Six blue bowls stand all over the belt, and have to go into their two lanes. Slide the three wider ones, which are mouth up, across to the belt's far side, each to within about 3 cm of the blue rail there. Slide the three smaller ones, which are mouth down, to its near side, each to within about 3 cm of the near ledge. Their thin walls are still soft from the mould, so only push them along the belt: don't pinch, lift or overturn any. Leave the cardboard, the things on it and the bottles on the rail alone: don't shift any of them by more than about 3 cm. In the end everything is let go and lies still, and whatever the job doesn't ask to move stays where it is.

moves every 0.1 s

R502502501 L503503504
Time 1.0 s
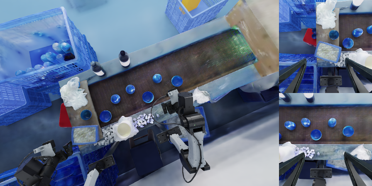C581 R548676267479589541591503541098 L389674200482585549593499537098

R504504502499500499500 L506505507501499500500
R508510505498499498495 L513513517501498500494
R512514509498499497495 L518518524502496501494
R510513508498499497500 L513511519503496501500
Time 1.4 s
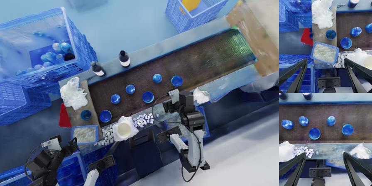C581 R550679268481590539592502540094 L395680205484586548594498534093

R510514510499498497493 L511509521505493502492
R511514511499497497493 L511509523506492503492
R515518512499497496500 L517516529505492503495
R511513510499497497500 L512511522505493502500
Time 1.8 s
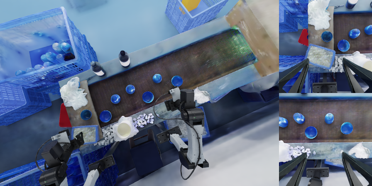C581 R554684270484592536592501540088 L402685212482585550593499536085

R512515511499496497492 L508509523505492502492
R514517513499496496492 L509513526505491502493
R518523515498497495500 L514520531504492503500
R513518512498497496500 L512518525503493502500
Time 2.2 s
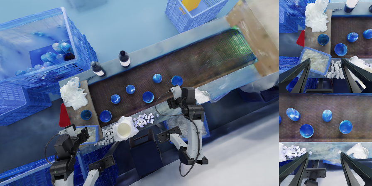C581 R559690273486593533591499541080 L407690220479583552592499539079

R514517513499496496492 L509516526503492502492
R517517513499496495492 L510514528505492502492
R520522514498497494495 L515519532504492503495
R516518512498497495500 L512517524503494502500
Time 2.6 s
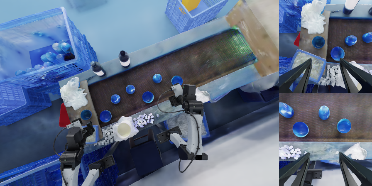C581 R563696276489595530590497543073 L413696228477581553591498542071

R515519512498497495492 L511517525503493502492
R517519513498496495492 L511516526504492503492
R521523514498497494500 L515520531504492503500
R517519511498497495500 L513517524503494503500
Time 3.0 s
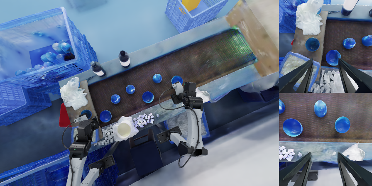C581 R568703280493596527589494544065 L419702236474580554589499545064

R517519511498497495492 L511516525504493503493
R517518512498496494492 L511515526505493503493
R521523513497496494500 L516519531504493503500
R517520510497497495500 L513515525503494503500
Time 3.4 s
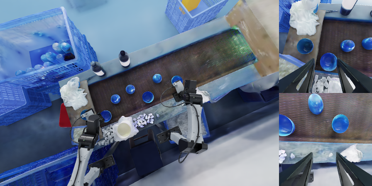C581 R573709283497597525588491546058 L424709244471579554588500548057

R517520510497497495492 L512511527504494503492
R518520511498497494492 L513506530507493503492
R521524512497497494500 L517508536507493503495
R517520509497497495500 L513508528506494503500
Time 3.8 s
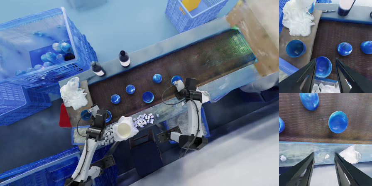C581 R578715286501598522587488548051 L430715252468577555586499551049

R517520510497497495492 L513511527505494503492
R518520510498496494492 L513511528505493503492
R522525512497497494495 L517512534506493503500
R518521508497497495500 L513511526504494503500
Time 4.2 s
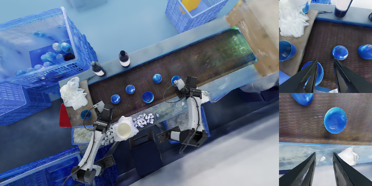C581 R583722289505598520585486550043 L436720261466576556584498554042

R517519508497497495494 L513513524503494504493
R515517508497497495494 L512511526504494504493
R516518508497497495500 L515512529504494504500
R514516507497498496500 L512513522503495504500
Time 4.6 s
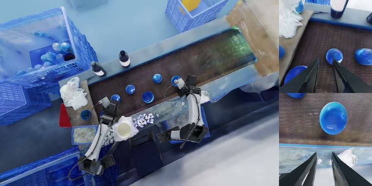C581 R587727292508598518584484552037 L442725269463573557583498556035

R513512506498498496500 L509512517502495504494
R511508506499498497500 L506509513502495504494
R510507505499498497500 L505506514502495504500
R509507504499498497500 L504507510501496504500
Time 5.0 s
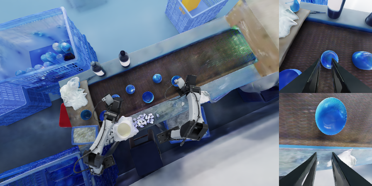C581 R589730293510598517583482553037 L445728274461572558581496558030

R507506504499498498500 L502507507500497504500
R506506503 L501507504499497504500
R505505501 L499505502499497504500
R506505501498499499495 L500505503499497504500
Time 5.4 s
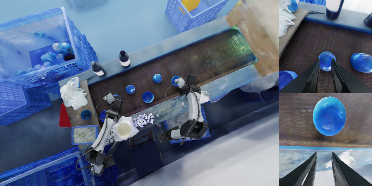C581 R590731294511598518582481554036 L446729277461571559580496559030

R506505501498499498495 L500507502498497504500
R506506501498499498500 L501508503498497504500
R505505501 L500508501498498504500
R504503501 L498507498498498505500
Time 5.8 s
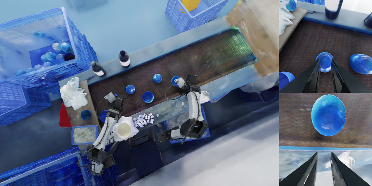C581 R591732295512598517582480554033 L448730278460571559580495560030

R503503500 L497504497498498504500
R503503499 L497504497498498504500
R503503499 L497504497498498504500
R503503499 L497504497498498504500
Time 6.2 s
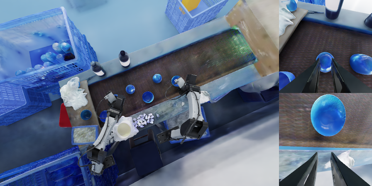C581 R591733295513598517581480555033 L447730278459570558580496560030

R503502499 L497504498498499504500
L498503498498499503500
L498501499
R500498500
